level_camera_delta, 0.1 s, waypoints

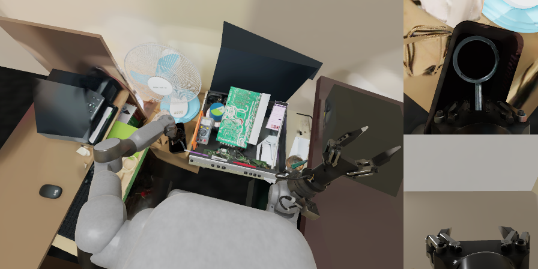R 382 408 151, 42 -84 35, 88 28 -38, 88. L -138 1245 438, 16 99 2, 89 -15 44, 20. Camera 1028, 0 93 37, 100 0 0

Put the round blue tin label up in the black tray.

R500500500500500500500 L500410500500499499499
